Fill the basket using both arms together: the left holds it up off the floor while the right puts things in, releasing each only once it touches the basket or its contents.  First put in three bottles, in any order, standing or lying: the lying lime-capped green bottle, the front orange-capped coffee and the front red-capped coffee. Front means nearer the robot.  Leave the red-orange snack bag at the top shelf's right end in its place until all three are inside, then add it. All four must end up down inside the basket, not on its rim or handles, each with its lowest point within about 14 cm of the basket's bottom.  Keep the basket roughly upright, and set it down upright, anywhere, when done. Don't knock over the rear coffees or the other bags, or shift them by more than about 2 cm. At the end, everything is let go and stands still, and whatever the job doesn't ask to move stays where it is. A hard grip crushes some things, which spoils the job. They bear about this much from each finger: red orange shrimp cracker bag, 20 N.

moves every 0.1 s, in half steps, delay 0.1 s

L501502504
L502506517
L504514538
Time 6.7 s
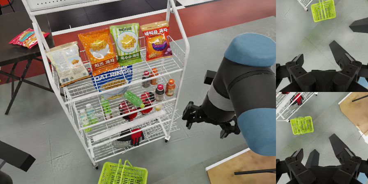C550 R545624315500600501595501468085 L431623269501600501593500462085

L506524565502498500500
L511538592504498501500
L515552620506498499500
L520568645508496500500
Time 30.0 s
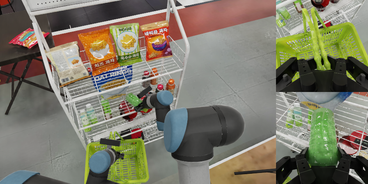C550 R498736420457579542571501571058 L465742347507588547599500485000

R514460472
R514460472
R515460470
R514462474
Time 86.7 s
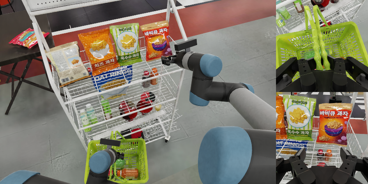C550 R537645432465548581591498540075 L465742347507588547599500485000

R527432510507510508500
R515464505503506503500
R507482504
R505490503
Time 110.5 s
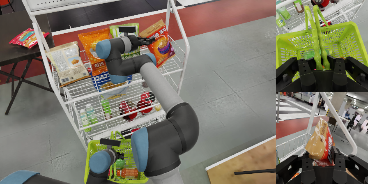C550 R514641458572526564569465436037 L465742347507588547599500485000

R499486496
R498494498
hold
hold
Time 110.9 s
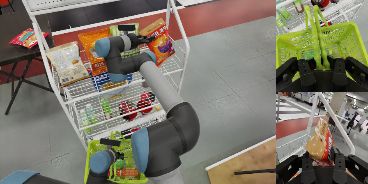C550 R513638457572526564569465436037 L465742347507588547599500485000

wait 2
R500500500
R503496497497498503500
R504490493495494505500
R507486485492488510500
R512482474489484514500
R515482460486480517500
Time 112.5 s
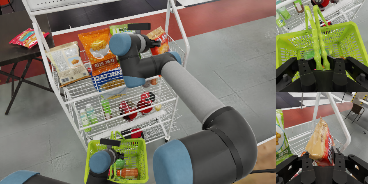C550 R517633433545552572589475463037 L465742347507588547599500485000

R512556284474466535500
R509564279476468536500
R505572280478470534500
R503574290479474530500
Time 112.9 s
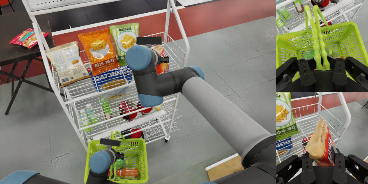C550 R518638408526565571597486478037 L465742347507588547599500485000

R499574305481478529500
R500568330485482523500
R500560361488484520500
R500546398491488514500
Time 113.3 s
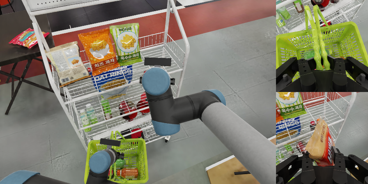C550 R518646384510573568599496489037 L465742347507588547599500485000

R500532434494492509500
R502522464497496505500
R502514482
R504510493
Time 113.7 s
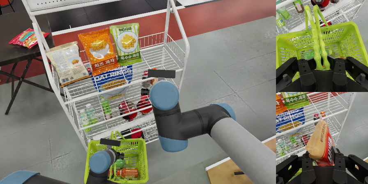C550 R517650375504575566600501493037 L465742347507588547599500485000

R502508498
R504508501
R504506501
R502504500
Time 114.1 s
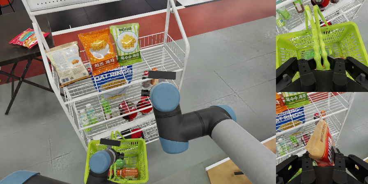C550 R517651374504575566600501493037 L465742347507588547599500485000

hold
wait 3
R498506502
R494516507
R487534514501498504500
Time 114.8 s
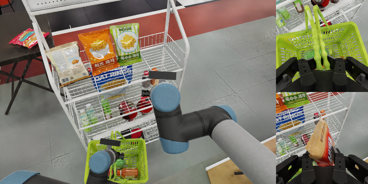C550 R518651374504575566600501493037 L465742347507588547599500485000

R479556520503496507500
R472580525504496509500
R465604527506494511500
R462624526507492514500
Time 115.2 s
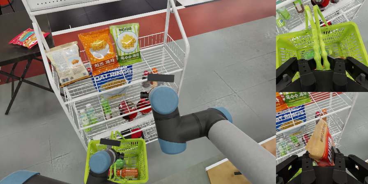C550 R516657376501575566600503494037 L465742347507588547599500485000

R458642522509492516500
R456654513511490517500
R454664502510490519500
R455668488510488519500
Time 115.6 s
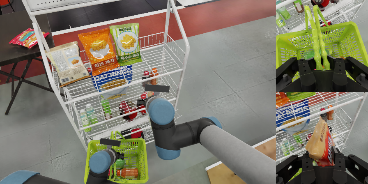C550 R511673379495572569599510498037 L465742347507588547599500485000

R456670474512488521500
R460666459512486521500
R463658443512486521500
R467646427512486521500
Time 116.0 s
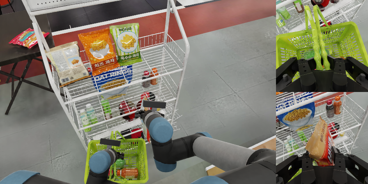C550 R506694377485568572598518503037 L465742347507588547599500485000

R469634416512486519500
R473618406512486519500
R477602399512486519500
R480586395511486517500
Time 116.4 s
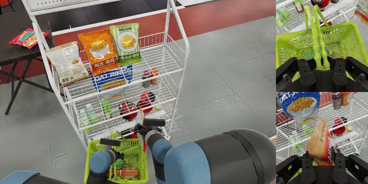C550 R502711368476563574596526510037 L465742347507588547599500485000

R484570396511486517500
R485556400509486514500
R487542409508488512500
R491530420508490512500
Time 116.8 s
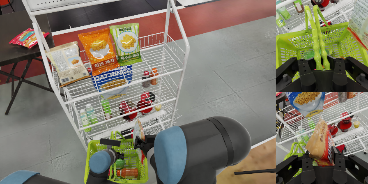C550 R501720356467557575593532516037 L465742347507588547599500485000

R494522435506492510500
R494514452505494507500
R496508471
R498504483
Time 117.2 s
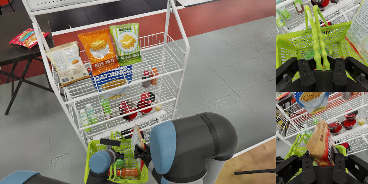C550 R500723348463554575591535521037 L465742347507588547599500485000

R498502491
R499502496
hold
hold
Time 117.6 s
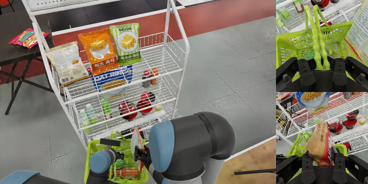C550 R500723347462553575591535521037 L465742347507588547599500485000

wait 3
R493514505500500498500
R477548509506500493500
R456596513510502490500
R439638507518502485500
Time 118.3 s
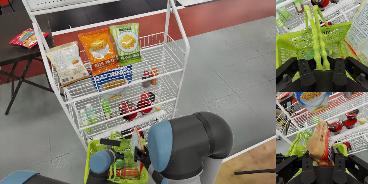C550 R499726347462553576591535521037 L465742347507588547599500485000

R435660496519502486500
R443644488519502488500
R460606485514502493500
R476566489509500496500
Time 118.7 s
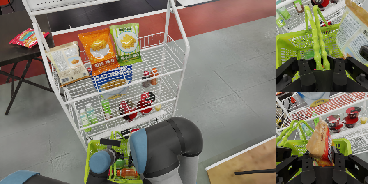C550 R492743347466550579593528523037 L465742347507588547599500485000

R487534493
R492516498
R496506501
R496502501
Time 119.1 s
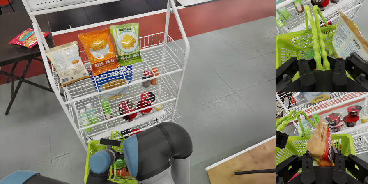C550 R490749346466548581594526523037 L465742347507588547599500485000

hold
hold
hold
R498508500
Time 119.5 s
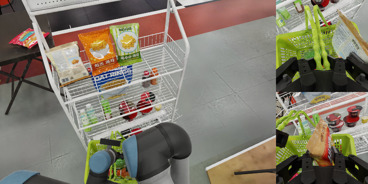C550 R489749346466548581594526524037 L465742347507588547599500485000

R498518500502500498500
R498520500
R496526499
R496526499
R496526499
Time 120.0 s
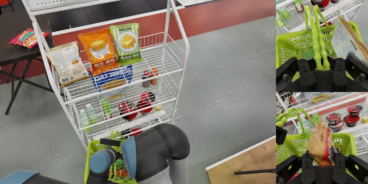C550 R489751346466547581594525524037 L465742347507588547599500485000

R496526499502500498500
R498520500
R498520500
R498518500
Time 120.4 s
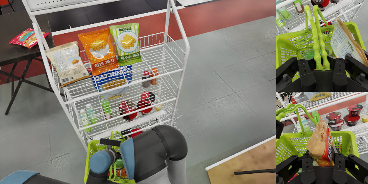C550 R488754346467547582594525524037 L465742347507588547599500485000

R498518500
R498516500
R498516498
R498514498
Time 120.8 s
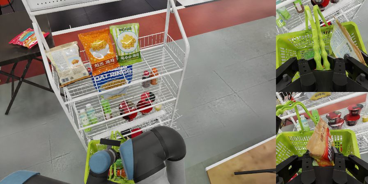C550 R488756346467547582594524524037 L465742347507588547599500485000

R500512498
R500512500
R500510500
R500510500
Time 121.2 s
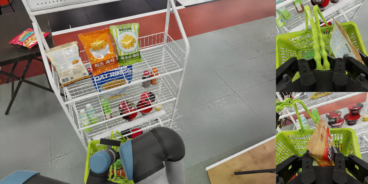C550 R488758346467547582594524524037 L465742347507588547599500485000

R500510500
R500508500
R500508500
R500508500
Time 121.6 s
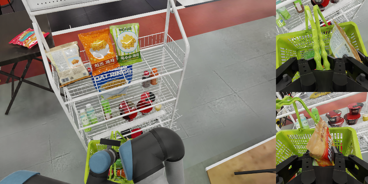C550 R488759346467547582594524524037 L465742347507588547599500485000

R500508500
R500508500
R500508500
R500508500
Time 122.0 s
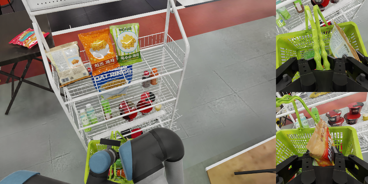C550 R488760346467546582594524525037 L465742347507588547599500485000

R500510500
R500508498
R502506498
R502504498
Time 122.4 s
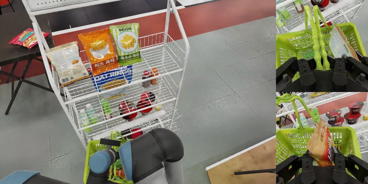C550 R487761346467546582594524525037 L465742347507588547599500485000

hold
hold
hold
R500502500500500500521
R500502500500500500521
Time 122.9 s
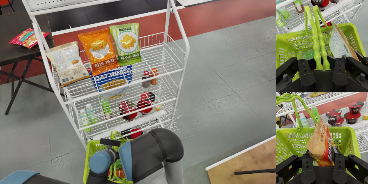C550 R487761346467546582594524525037 L465742347507588547599500485000

R502502500502500500521
R500500500502500500521
R500500500502500500509
hold
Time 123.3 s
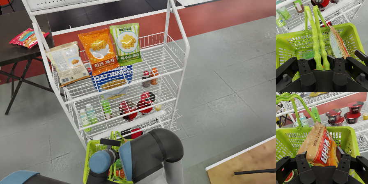C550 R488762346467546582594524525058 L465742347507588547599500485000

hold
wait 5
R504492491
R510486484
R513480476
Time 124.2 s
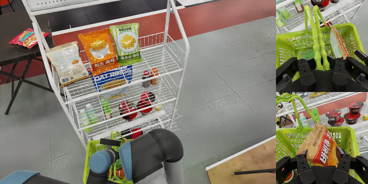C550 R488761346467546582594524525058 L465742347507588547599500485000

R517474471
R517472467
R520470465
R520468465
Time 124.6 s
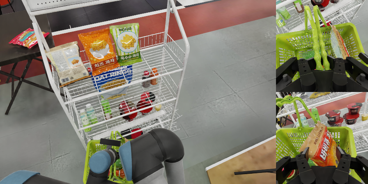C550 R489759342467546582594524525058 L465742347507588547599500485000

R516474473
R516474473
R517474471
R517472471
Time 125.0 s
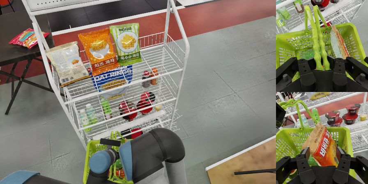C550 R492756338467546582594524525058 L465742347507588547599500485000

R513478476
R510484484
R506488491
R503492497
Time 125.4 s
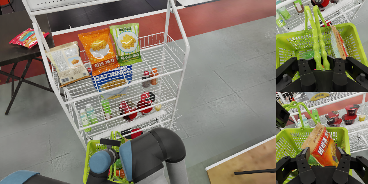C550 R493754335467546582594524525058 L465742347507588547599500485000

R502494498
R502496500
hold
hold
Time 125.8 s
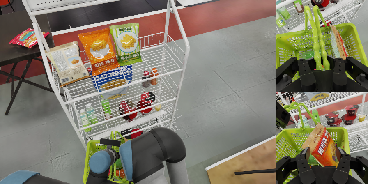C550 R493753335467546582594524525058 L465742347507588547599500485000

hold
R505492507498500498500
R523472527497498493500
R550440552495496485500
R587406572493494476500
R624372580492490470500
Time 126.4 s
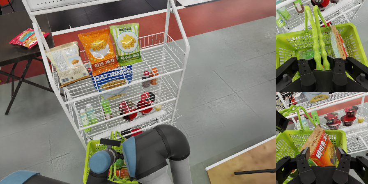C550 R496749338467547582594522525058 L465742347507588547599500485000

R658346573491488467500
R679332551493486468500
R686330522494484472500
R674338493497484477500
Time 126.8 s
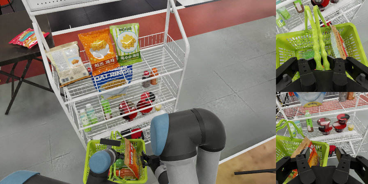C550 R513732348470554579595510529058 L465742347507588547599500485000

R652358470498486481500
R620384458501488486500
R585416459502492490500
R551448470501494494500
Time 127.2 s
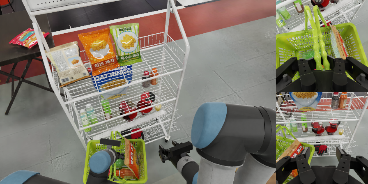C550 R533714346471557576594502535058 L465742347507588547599500485000

R527472481
R512486490
R505496495
hold
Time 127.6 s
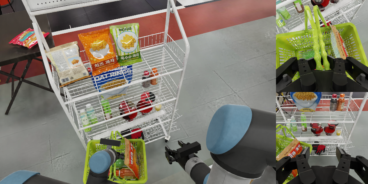C550 R537709343470557576593500536058 L465742347507588547599500485000

hold
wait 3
L499508504
L501532513
L505566524
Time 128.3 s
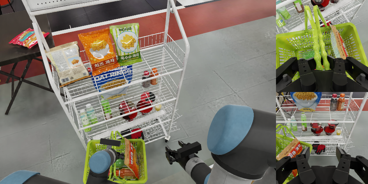C550 R537709343470557576593500537058 L465742347507588547599500485000

L508610537
L511656543
L511700545
L508740537
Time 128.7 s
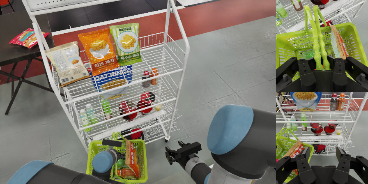C550 R537709343470558576593500537058 L466753351507588547599500485000

L504770521
L500716510
L495728493
L489734473
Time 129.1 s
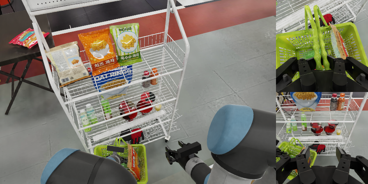C550 R537709343470558576593500537058 L467782355507588547599500485000

L485750456
L487698458
L483694445
L481676438
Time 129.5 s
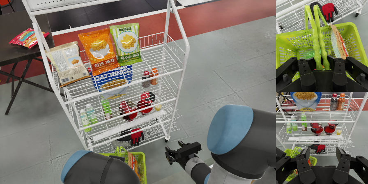C550 R537709343470558576593500537058 L466808351507588547599500485000

L481660438
L483628445
L488588461
L491552476
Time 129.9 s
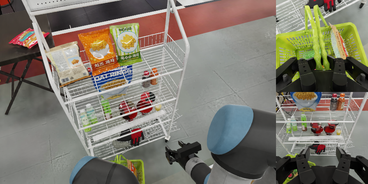C550 R537709343470558576593500537058 L464827345507588547599500485000

L495528487
L497514493
L497508495
L499506496
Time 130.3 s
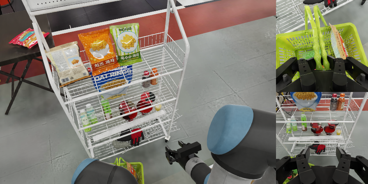C550 R537709343470558576593500537058 L463832343507588547599500485000

L498504498
hold
hold
L500508500
